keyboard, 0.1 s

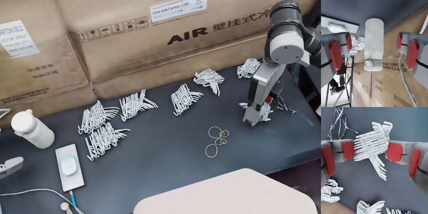R 329 866 363, 16 98 -12, -62 0 -78, 44. L -447 803 221, 62 54 57, -68 0 73, 106. Camera 897, 0 92 40, 100 0 0

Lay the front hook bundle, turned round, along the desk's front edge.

R> r4 x41
